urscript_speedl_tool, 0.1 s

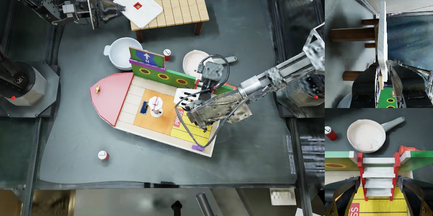R 128 719 261, 17 83 53, 95 -1 -30, 63. L -133 720 578, 96 12 25, 12 -99 2, 7. Camera 825, 1 95 30, 100 -1 0

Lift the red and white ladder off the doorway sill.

speedl(in_tool([0.000, 0.000, 0.000, 0.00, 0.00, 0.00]), a=5) # right
rq_move(85) # right
speedl(in_tool([-0.006, 0.000, -0.003, 0.00, -0.04, 0.02]), a=5) # left
rq_move(127) # left
